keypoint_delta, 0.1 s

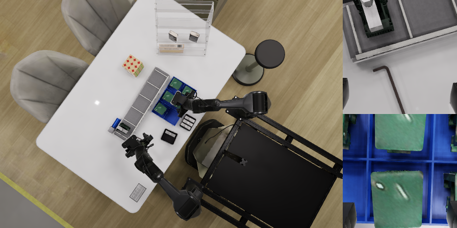R 62 1078 118, -29 94 17, 48 -1 88, 70. L -180 1021 -89, -29 88 36, 79 1 62, 79. Camera 1187, 0 100 5, 100 0 0

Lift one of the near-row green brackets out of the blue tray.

R492528504489495495493499503 L500509504510497504502503499
